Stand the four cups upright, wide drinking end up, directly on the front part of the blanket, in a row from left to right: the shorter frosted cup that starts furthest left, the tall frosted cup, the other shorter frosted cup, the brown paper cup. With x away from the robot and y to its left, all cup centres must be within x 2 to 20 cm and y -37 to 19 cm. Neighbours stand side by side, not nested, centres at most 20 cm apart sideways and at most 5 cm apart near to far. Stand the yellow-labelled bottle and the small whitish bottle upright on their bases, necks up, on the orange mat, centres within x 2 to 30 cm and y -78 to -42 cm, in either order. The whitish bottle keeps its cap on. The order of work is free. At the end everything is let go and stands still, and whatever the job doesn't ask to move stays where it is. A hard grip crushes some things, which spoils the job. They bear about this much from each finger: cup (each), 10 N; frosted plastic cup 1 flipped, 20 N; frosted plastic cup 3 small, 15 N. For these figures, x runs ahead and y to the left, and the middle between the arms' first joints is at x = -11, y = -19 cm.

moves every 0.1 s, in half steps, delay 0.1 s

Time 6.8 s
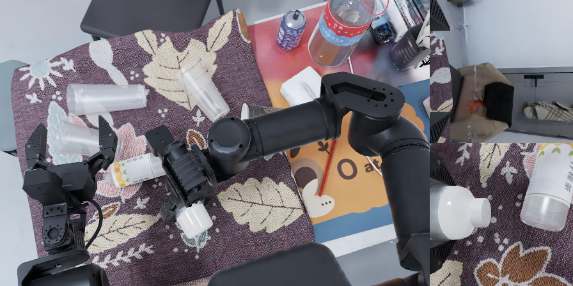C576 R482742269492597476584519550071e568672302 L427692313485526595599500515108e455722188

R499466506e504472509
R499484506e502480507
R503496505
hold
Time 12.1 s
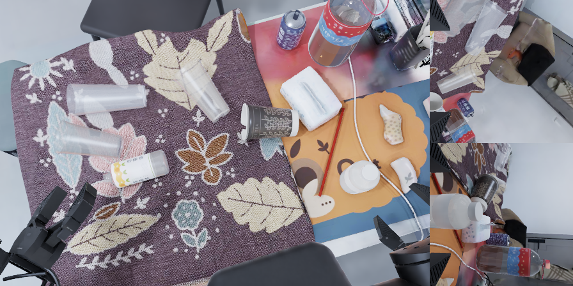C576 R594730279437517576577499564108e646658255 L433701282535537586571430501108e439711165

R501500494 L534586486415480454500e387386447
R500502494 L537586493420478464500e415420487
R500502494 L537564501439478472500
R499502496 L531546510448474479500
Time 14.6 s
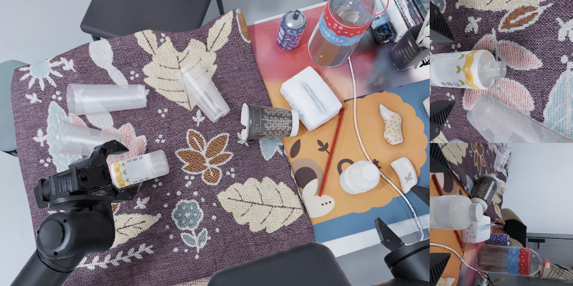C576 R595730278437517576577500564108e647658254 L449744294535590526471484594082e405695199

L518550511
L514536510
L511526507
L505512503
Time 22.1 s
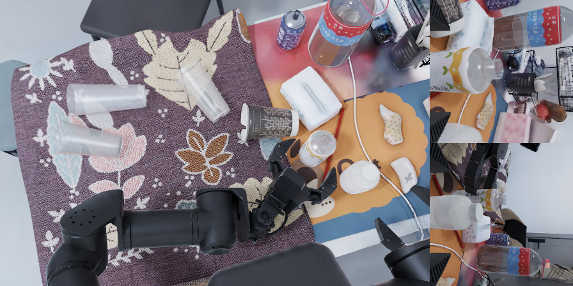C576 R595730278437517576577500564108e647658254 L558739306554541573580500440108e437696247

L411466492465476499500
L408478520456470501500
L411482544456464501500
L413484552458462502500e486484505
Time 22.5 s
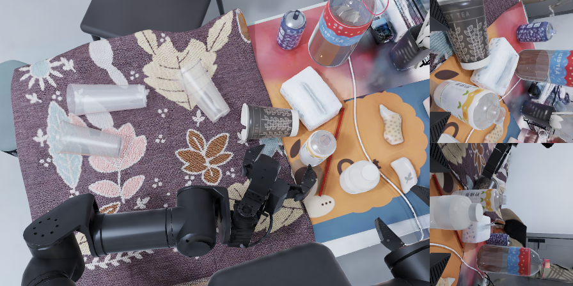C576 R595730278437517576577500564108e647658254 L539736305540562567590486459108e426692245

L413488559458462502500e496484509
L411490566459460500500
L413490575461460500500
L415490578461458500500
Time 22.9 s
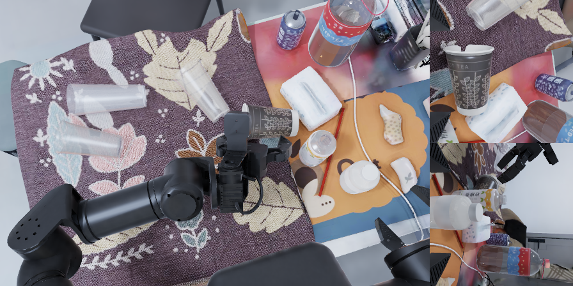C576 R595730278437517576577500564108e647658254 L522735315523582552597479492108e425688247

L416488582461458499500
L416490582462456497500
L415490586462456497500
L417492582460456494500
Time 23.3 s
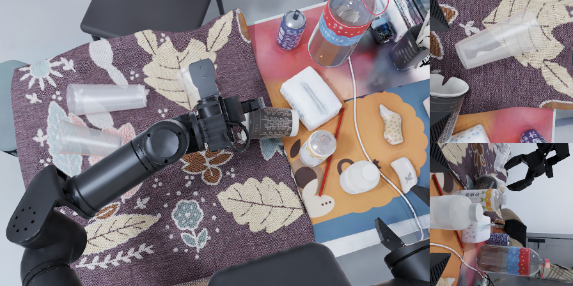C576 R595730278437517576577500564108e647658254 L505734330512595530594480527108e429681254

L423492576467460494500e526440544
L430494565473464493500e527438540
L445496546480474497500
L462498530486482499500
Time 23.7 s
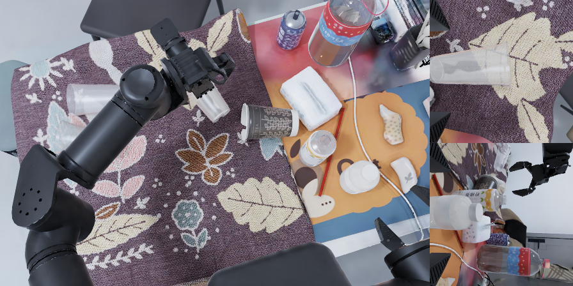C576 R595730278437517576577500564108e647658254 L491733343512599510582485555108e434672261

L484500513492492500500
L497498505e502484507
L504496501e497488503
hold
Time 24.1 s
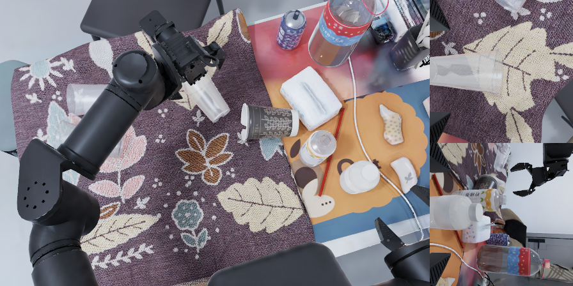C576 R595730278437517576577500564108e647658254 L488733346512599506579487561108e437669264

hold
hold
hold
hold
L507524498500500500474
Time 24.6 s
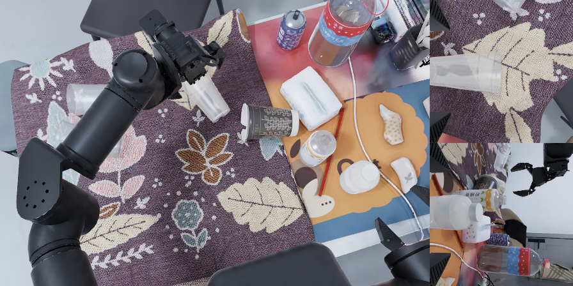C576 R595730278437517576577500564108e647658254 L488733346512599506579487560108e437669264

L511550497500500500474
L512574495498500500477
L509582496498500500487
L507574498
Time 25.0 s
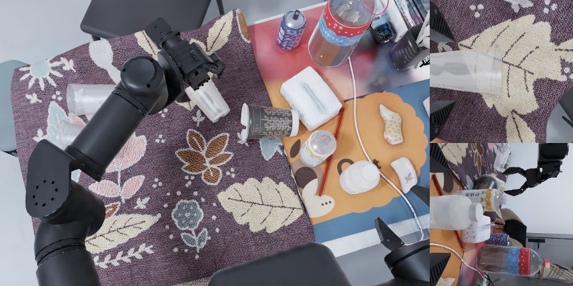C576 R595730278437517576577500564108e647658254 L490743346512599507579487560083e439671264

L507562498
L504542499e514502503
L502532499e509498504
L498516501
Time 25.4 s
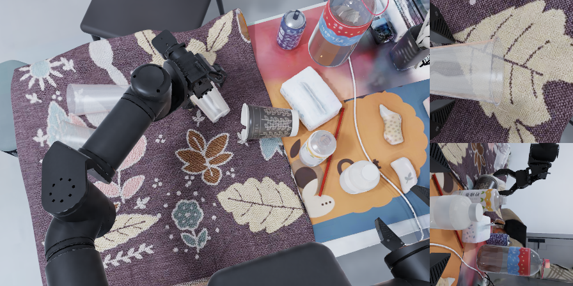C576 R595730278437517576577500564108e647658254 L491754346512599506579487560082e443674264

L500506502
hold
hold
hold
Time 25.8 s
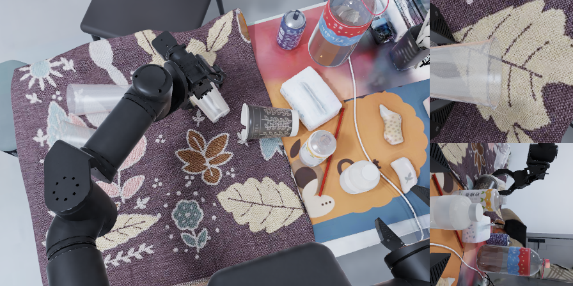C576 R595730278437517576577500564108e647658254 L491755346512599506579487560082e444674264

hold
L502498499500500500495
L502498499500500500495
L500500500500500500491
L496500501500498500491
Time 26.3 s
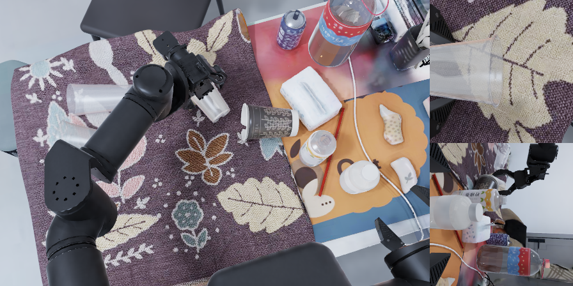C576 R595730278437517576577500564108e647658254 L491755346512599506579487560079e444674264

L498500500500500500491
L500500500500500500493
L500500500500500500495
hold
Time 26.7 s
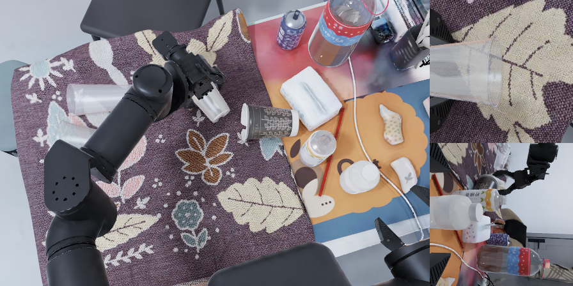C576 R595730278437517576577500564108e647658254 L491755346512599506579487560071e444674264

hold
L498482500500500500506
L496462499
L498438501
L500426502
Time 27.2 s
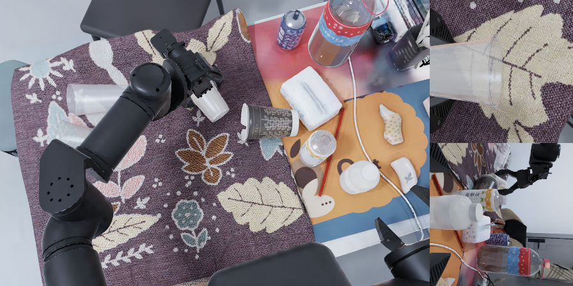C576 R595730278437517576577500564108e647658254 L490750345511599505579488561071e442672264

L500432502
L499442504
L500468502
L501486502
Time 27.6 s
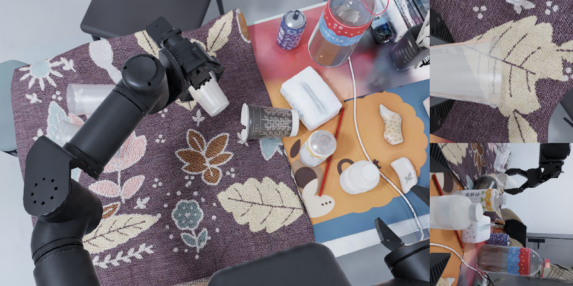C576 R595730278437517576577500564108e647658254 L490739345512599506579487560071e438669264

hold
hold
L499498496510504500500
L500498494520510501500
L503498478532516504500
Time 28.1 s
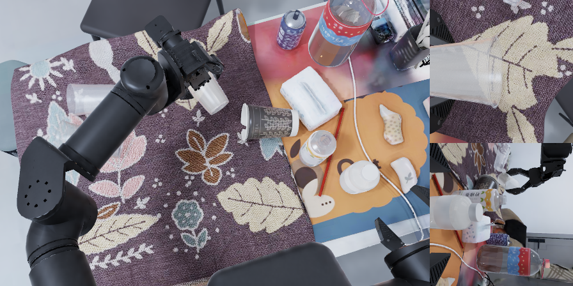C576 R595730278437517576577500564108e647658254 L490737346511599511580484558071e434669262

L507496465542520504500
L511490441550526504500
L512488427554526507500e410528416
L517486409554526507500
